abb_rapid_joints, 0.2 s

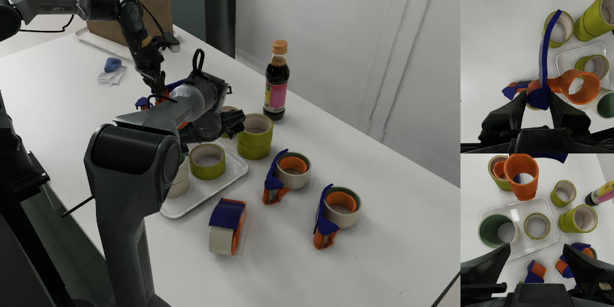R joints 33 100 -75 13 47 -47, 337 -43 148, 25 34 -91, 94 -33 14, 99. L joints -10 100 -79 -7 62 4, 373 210 146, 17 -9 -98, -26 -97 4, 40. Camera -74 -582 749, 48 54 -69, 75 -66 0
T_ROB_R: MoveAbsJ [33.0,100.5,-75.4,13.4,47.4,-47.4], vmax, fine, tool0;
T_ROB_R: g_MoveTo 99.4;
T_ROB_L: MoveAbsJ [-10.0,100.1,-79.1,-6.5,62.5,4.0], vmax, fine, tool0;
T_ROB_L: g_MoveTo 40.3;

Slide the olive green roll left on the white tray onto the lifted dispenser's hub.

T_ROB_R: MoveAbsJ [22.8,114.9,-86.6,31.2,56.9,-88.6], vmax, fine, tool0;
T_ROB_R: g_MoveTo 99.3;
T_ROB_L: g_MoveTo 0.0;
